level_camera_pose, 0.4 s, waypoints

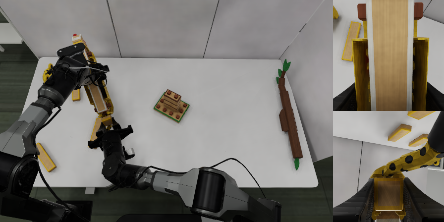R -189 705 287, -30 44 85, -93 8 -37, 31. L -250 633 431, -11 86 50, 93 -9 35, 63. Camera 856, 1 90 43, 100 -2 0
R453676322470544585407508463031 L437658358489586550593491535063

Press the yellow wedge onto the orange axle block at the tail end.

R453677322471545584407508464000 L437658358489586550593491535022
